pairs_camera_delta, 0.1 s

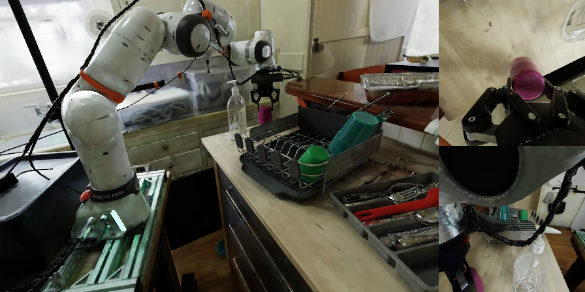R 227 -183 1081, 10 90 42, -98 1 22, 59. Camera 426, -10 -89 -44

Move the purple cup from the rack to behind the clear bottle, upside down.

position x=+9 y=+12 z=+11 rotation rx=+0.6 ry=-1.5 rz=-0.8 grip=-40
